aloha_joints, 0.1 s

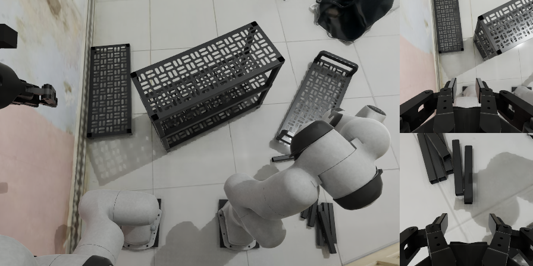R joints -57 14 1 -129 -18 116 114, 188 -604 111, -46 20 -86, 40 92 0, 60. L joints -3 -45 7 -86 5 57 -40, 180 279 747, 28 0 -96, 1 -100 0, 30. Camera -50 -39 1190, 35 0 -94, 1 -100 1
[-0.057, -0.788, 0.114, -1.499, 0.084, 1.002, -0.699, 0.35, -0.998, 0.245, 0.015, -2.246, -0.308, 2.017, 1.990, 0.71]

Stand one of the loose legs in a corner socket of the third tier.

[-0.057, -0.788, 0.114, -1.499, 0.084, 1.002, -0.699, 0.35, -1.007, 0.265, 0.007, -2.294, -0.326, 2.087, 2.001, 0.53]
